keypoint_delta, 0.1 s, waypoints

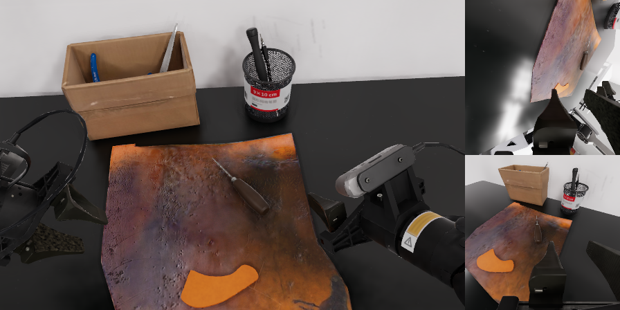R 124 470 304, -47 49 73, 84 -1 54, 55. L -189 470 251, 62 77 15, 66 -62 43, 46. Camera 575, -1 79 61, 100 2 0

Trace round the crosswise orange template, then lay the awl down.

done
